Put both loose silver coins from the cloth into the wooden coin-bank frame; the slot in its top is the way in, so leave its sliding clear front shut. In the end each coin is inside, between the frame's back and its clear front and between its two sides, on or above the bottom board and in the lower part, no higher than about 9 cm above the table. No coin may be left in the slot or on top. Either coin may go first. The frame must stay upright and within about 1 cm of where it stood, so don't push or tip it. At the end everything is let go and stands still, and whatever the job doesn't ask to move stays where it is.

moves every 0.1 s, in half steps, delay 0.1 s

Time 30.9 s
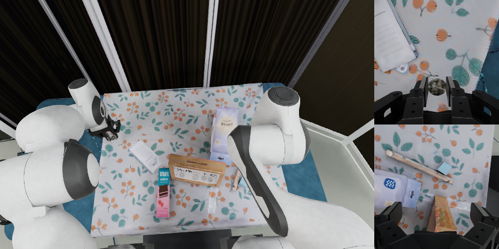C562 R554696325501600496505496400085e560608210 L413745364510597480406503467023e426614282

L632400505467500485490
L632406501467500485490
L635410499465502487490
L635416495463502487490
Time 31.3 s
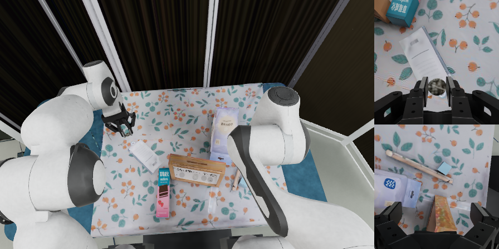C562 R554696325501600496505496400085e560608210 L434730361518591462406505467023e430614281

L635424491461504489490
L636432487461506489490
L636438483459506491490
L636446477454508492490
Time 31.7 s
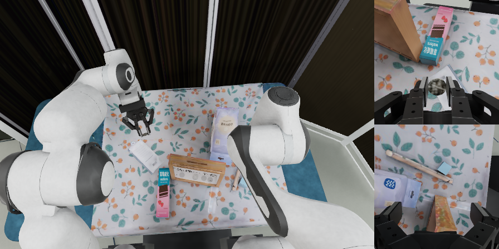C562 R554696325501600496505496400085e560608210 L456717355522579442405505470023e434616284

L635450471453510492490
L631458467450514494490
L628464463450516494490
L616472462450518496490
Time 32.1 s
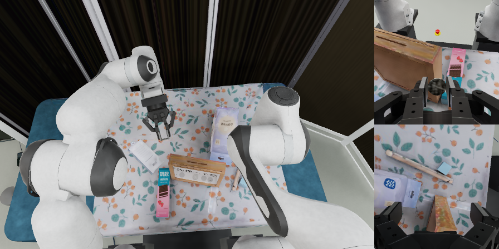C562 R554696325501600496505496400085e560608210 L477708345520560423403502477023e439622291

L608480461450520496490
L594490462450522498490
L581498463452524498490
L567510467454526500490
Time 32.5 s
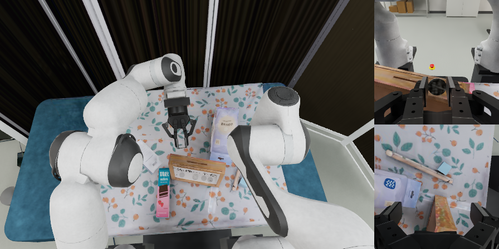C562 R554696325501600496505496400085e560608210 L494704334510537407401499489023e446632299

L556518473454528500490
L542526481460528501490
L533532489464526501490
L520532500472520500490
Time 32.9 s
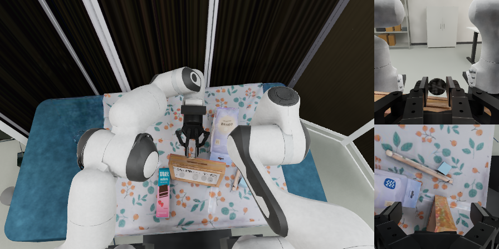C562 R554696325501600496505496400085e560608210 L502706326494513401400498506023e453645306

L511528507480516500490
L505520514488512501490
L498514520494508501490
L496508522
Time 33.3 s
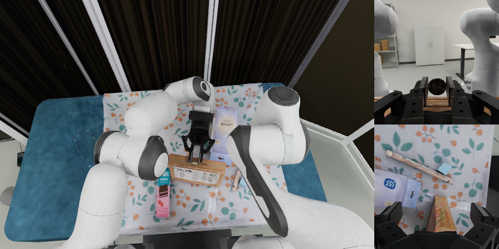C562 R554696325501600496505496400085e560608210 L504710323484499401401500516023e458656310

L496506522
L496504520
L496504518
L497506516
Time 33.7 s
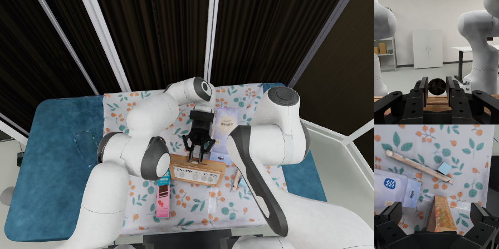C562 R554696325501600496505496400085e560608210 L505710324483498401401500517023e459659311

L495506514
L493506509
L494504505
L496502504
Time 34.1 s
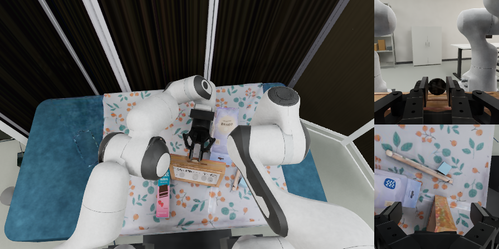C562 R554696325501600496505496400085e560608210 L504710325483500402402499517023e459661311

hold
hold
hold
L502498496
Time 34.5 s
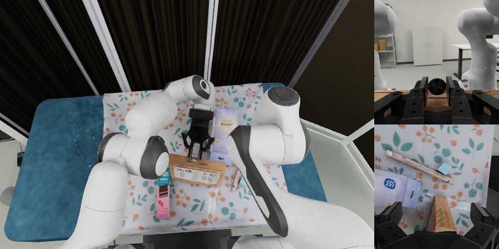C562 R554696325501600496505496400085e560608210 L504711326483500401401499517023e458661312

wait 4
L498500498
L498500496
L498504496
L498506496
L498506496
L498506496
L500506496
L500506496
L500504498
L500504498
hold
hold
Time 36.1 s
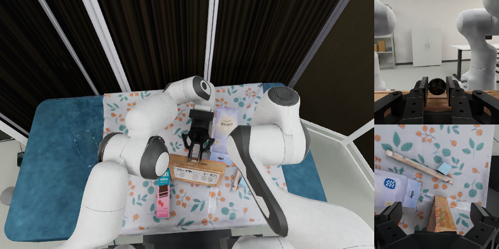C562 R554696325501600496505496400085e560608210 L504711325483499402402499517023e458661312

hold
hold
hold
hold
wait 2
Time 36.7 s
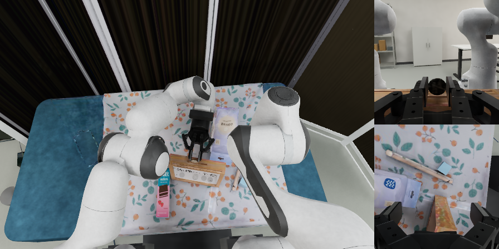C562 R554696325501600496505496400085e560608210 L504712325483499401401499517023e458661312

hold
hold
L500500500
hold
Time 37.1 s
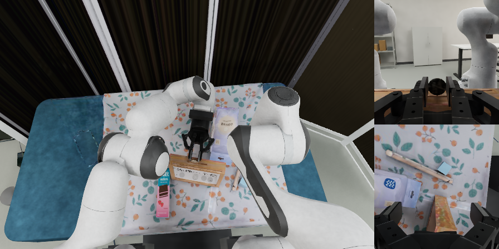C562 R554696325501600496505496400085e560608210 L504712325483500401401499517023e458661312

L500502500
L500504500
L500504500
L500504500
L500506500
L500506500
L502506500
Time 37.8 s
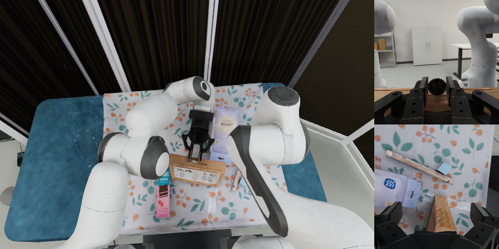C562 R554696325501600496505496400085e560608210 L504712325483500401401499517023e459661312

L502508500
L502506502
L502506502
L502506502
L502504502
L502504502
L502504502
L502504502
L502504502
L502504502
L502504502
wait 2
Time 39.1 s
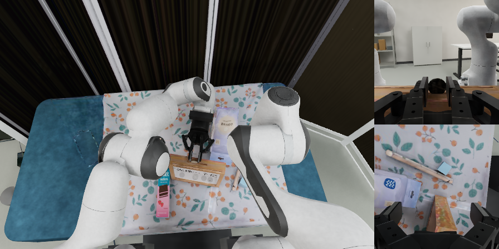C562 R554696325501600496505496400085e560608210 L504713325483500401401499517023e459661312

hold
hold
hold
hold
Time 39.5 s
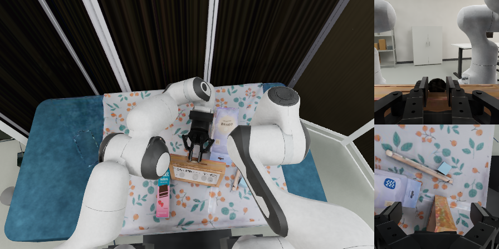C562 R554696325501600496505496400085e560608210 L504714325483500401401499517023e459662312

hold
hold
hold
L498498500498500500518
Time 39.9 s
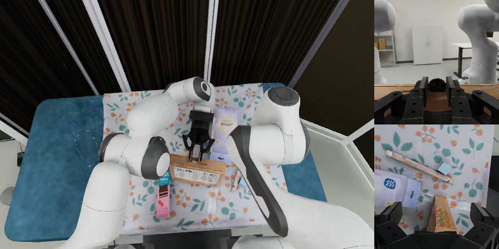C562 R554696325501600496505496400085e560608210 L504714326483500401401499517023e459662312

L498496500498500500518
L498496500498500500518
L498496500498500500511
L498482500
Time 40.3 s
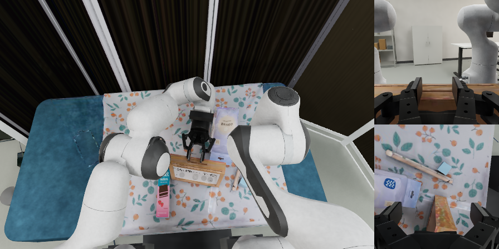C562 R554696325501600496505496400085e560608210 L504714326483500401401499517040e459662312

L498470502
L501454514500500500528
L506440525500500500528
L509446531500498500524
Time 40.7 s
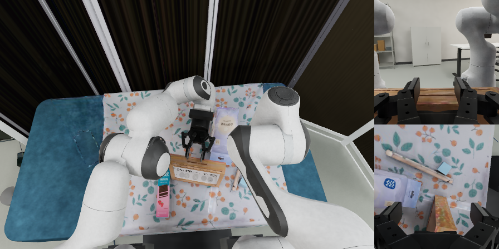C562 R554696325501600496505496400085e560608210 L504711326482500402402500518048e459662312

L513462531500498502516
L514480527498498502507
L516494523
L516498521
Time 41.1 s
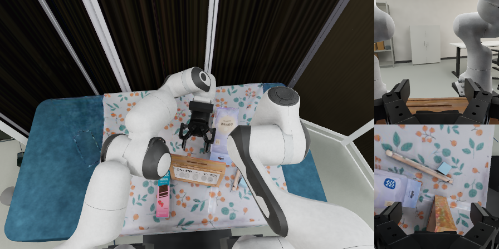C562 R554696325501600496505496400085e560608210 L503705331481501402402501519068e460665312

L516498519
L514496519
L513494513
L511494509
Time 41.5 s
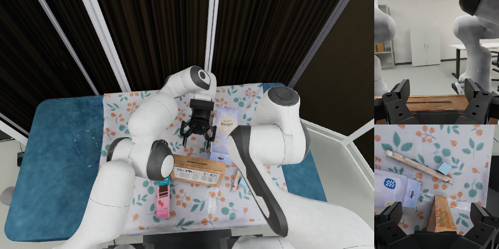C562 R554696325501600496505496400085e560608210 L504705333481500402402501519068e461673313

L512494505
L510492503
L510492501
L510492499
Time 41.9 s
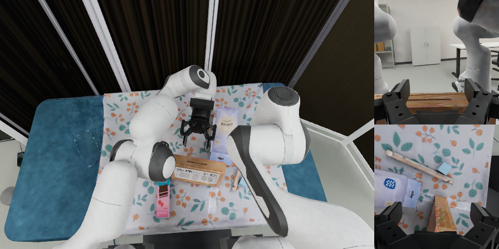C562 R554696325501600496505496400085e560608210 L504705334482500402402501518068e462677313

L508494499
L506496499
hold
hold
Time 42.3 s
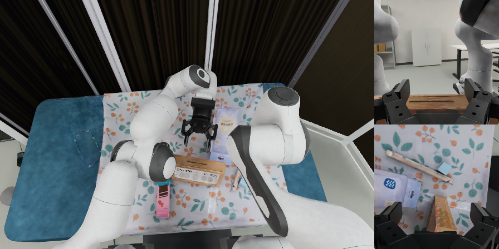C562 R554696325501600496505496400085e560608210 L506704334482500402402500518068e462678313

hold
hold
hold
hold
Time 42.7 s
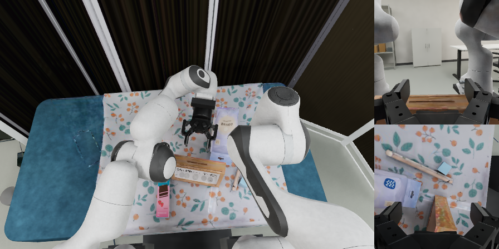C562 R554696325501600496505496400085e560608210 L506704334482499402402500518068e462678313

hold
hold
hold
hold
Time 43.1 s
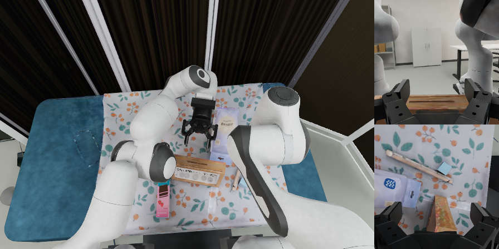C562 R554696325501600496505496400085e560608210 L506704334482499402402500518068e462678313

hold
hold
hold
hold
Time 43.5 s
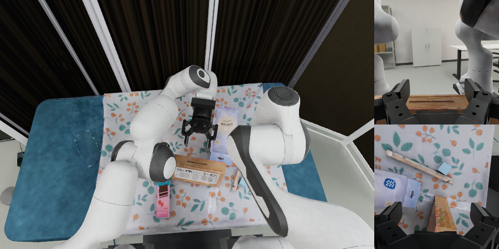C562 R554696325501600496505496400085e560608210 L506704334482499402402500518068e462678313

done
